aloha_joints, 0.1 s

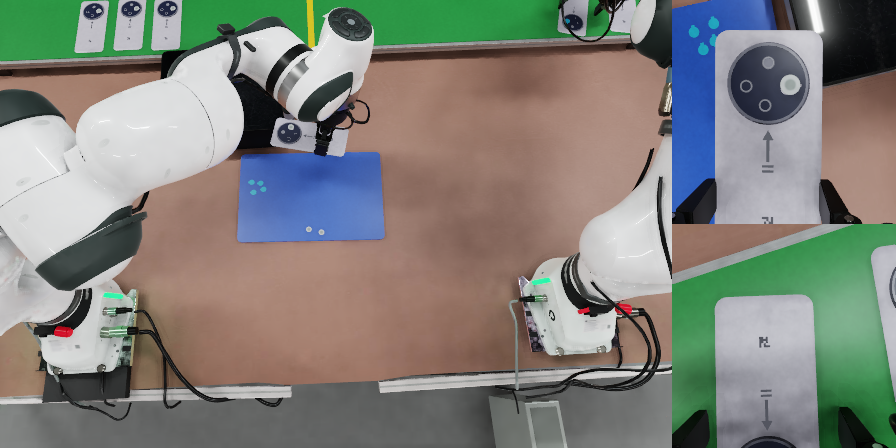R joints -5 45 -10 -89 11 145 -2, 736 -688 60, 19 -6 -98, -28 -96 1, 90. L joints -98 36 44 -101 -22 121 -124, 335 2 129, 1 14 -99, 98 -21 -2, 73. Camera -158 -8 1029, 31 -1 -95, -4 -100 0
[-1.715, 0.627, 0.766, -1.769, -0.379, 2.112, -2.162, 0.82, -0.086, 0.781, -0.166, -1.556, 0.192, 2.527, -0.041, 1.00]

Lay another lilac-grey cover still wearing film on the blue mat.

[-1.710, 0.560, 0.790, -1.867, -0.322, 2.187, -2.012, 0.67, -0.092, 0.810, -0.157, -1.520, 0.199, 2.524, -0.045, 1.00]
